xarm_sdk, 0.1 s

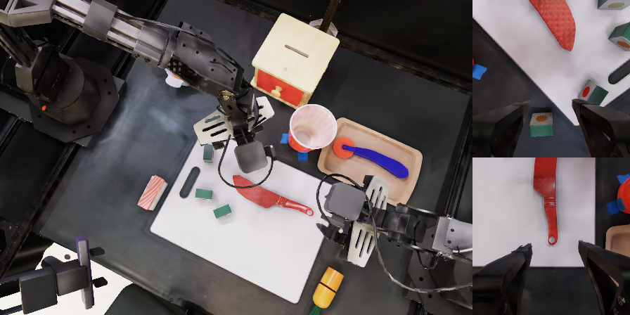R -13 -156 107, -1 53 -85, 100 4 1, 52. L 57 72 73, -11 -10 -99, -74 67 2, 48. Camera -118 -12 717, 21 10 -97, 42 -91 0
right.set_servo_cartesian([-12.7, -156.2, 107.0, 179.2, -32.2, 92.8])
right.set_gripper_position(833)
left.set_servo_cartesian([57.1, 71.9, 72.6, 179.0, -8.2, -131.7])
left.set_gripper_position(776)

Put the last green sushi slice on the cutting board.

right.set_servo_cartesian([-12.6, -156.5, 107.1, 179.3, -32.2, 92.7])
right.set_gripper_position(848)
left.set_servo_cartesian([94.1, 80.0, 77.5, 180.0, -9.3, -129.9])
left.set_gripper_position(796)
